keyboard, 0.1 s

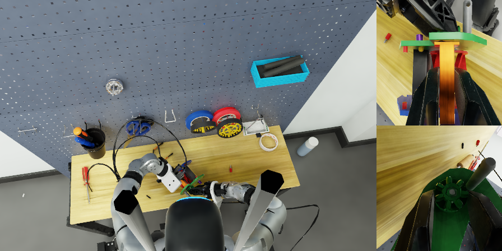R 28 1053 226, -84 54 9, -52 -75 -41, 31. L -19 1017 255, 62 77 -16, -67 41 -62, 13. Camera 1128, 1 90 43, 100 -1 0

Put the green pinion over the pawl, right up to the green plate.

R> w1 i1 l1 x12 L> a1 f1 x13
